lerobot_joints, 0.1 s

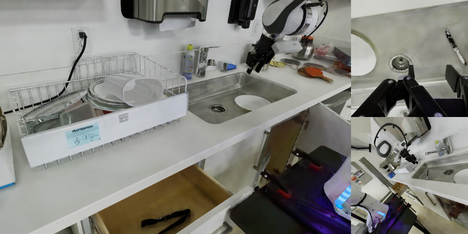R joints -1 -1 -18 -139 3 156 -14, 525 -185 187, 28 -6 -96, 16 99 -1, 49. Camera -29 705 499, 66 -55 -50, -61 -79 7
{"j1.pos": -1.4, "j2.pos": -1.0, "j3.pos": -18.3, "j4.pos": -139.0, "j5.pos": 3.2, "j6.pos": 155.5, "j7.pos": -14.3, "grip.pos": 55}

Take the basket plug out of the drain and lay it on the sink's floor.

{"j1.pos": -1.9, "j2.pos": 9.0, "j3.pos": -17.9, "j4.pos": -132.1, "j5.pos": 10.3, "j6.pos": 159.1, "j7.pos": -17.9, "grip.pos": 47}
